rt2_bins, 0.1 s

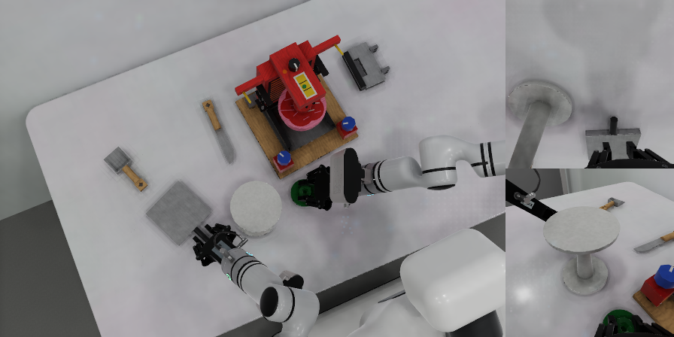R 331 37 29, 32 55 -77, 87 -49 0, 26. L 334 261 53, 61 21 -77, -33 94 0, 26. Camera 124 261 1420, 21 -10 -97, -44 -90 0

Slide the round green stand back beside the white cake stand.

0 128 129 128 128 128 128 94 130 130 118 128 128 130 149
